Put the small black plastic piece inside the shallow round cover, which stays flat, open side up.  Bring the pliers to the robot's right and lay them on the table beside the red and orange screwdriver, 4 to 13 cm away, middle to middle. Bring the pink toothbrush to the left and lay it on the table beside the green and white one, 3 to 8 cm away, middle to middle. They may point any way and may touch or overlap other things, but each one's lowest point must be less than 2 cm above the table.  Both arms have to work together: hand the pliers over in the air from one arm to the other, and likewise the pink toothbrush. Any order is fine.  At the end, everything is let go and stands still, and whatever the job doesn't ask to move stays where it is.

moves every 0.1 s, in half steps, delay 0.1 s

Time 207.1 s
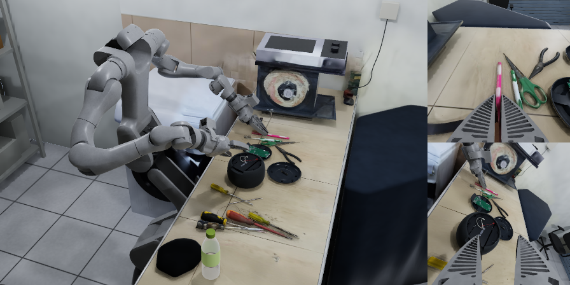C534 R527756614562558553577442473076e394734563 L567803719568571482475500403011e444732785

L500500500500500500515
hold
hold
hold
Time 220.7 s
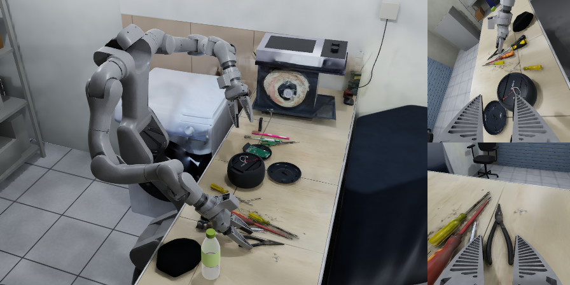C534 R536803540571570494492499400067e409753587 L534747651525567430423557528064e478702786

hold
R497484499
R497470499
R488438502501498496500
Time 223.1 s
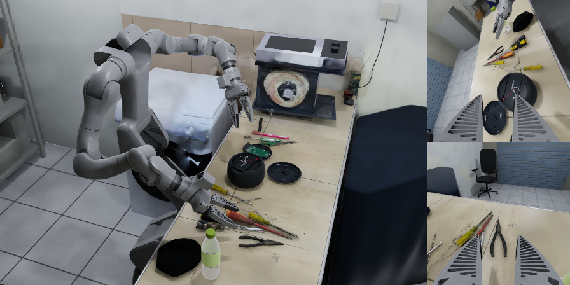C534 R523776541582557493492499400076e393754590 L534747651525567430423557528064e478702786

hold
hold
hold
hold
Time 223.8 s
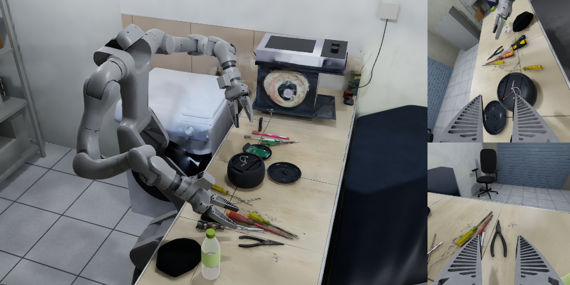C534 R523776541582557493492499400076e393754590 L534747651525567430423557528064e478702786

done
